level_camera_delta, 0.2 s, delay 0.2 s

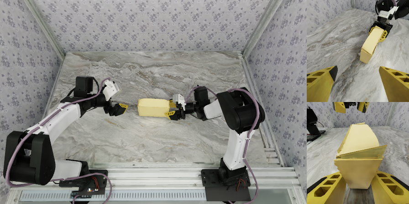R 61 807 424, -96 27 6, 7 0 100, 41. L -150 710 429, 76 54 37, 44 -1 -90, 83. Camera 855, -1 86 50, 100 1 0

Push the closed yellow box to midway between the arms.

R493494490499494504499 L500500500500500500501
